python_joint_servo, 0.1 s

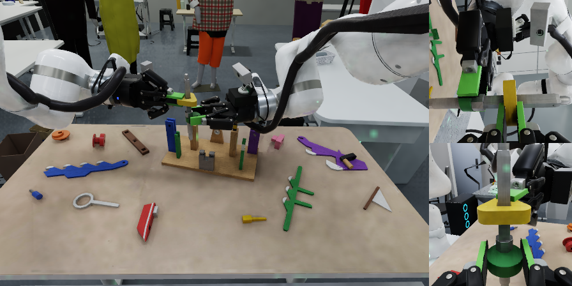R joints 36 16 -18 -116 96 91 -132, 467 45 231, -27 96 0, 96 27 3, 40. L joints -28 8 22 -121 -85 81 42, 465 79 279, -26 -97 -1, -1 -1 100, 14. Camera -75 5 557, 79 -3 -61, -2 -100 2
right.servo_j([0.632, 0.279, -0.308, -2.026, 1.670, 1.587, -2.302])
right.gripper.move(0.040)
left.servo_j([-0.496, 0.137, 0.385, -2.108, -1.491, 1.421, 0.736])
left.gripper.move(0.014)

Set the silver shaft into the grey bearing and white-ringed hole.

right.gripper.move(0.000)
left.servo_j([-0.494, 0.154, 0.384, -2.107, -1.494, 1.417, 0.753])
left.gripper.move(0.000)
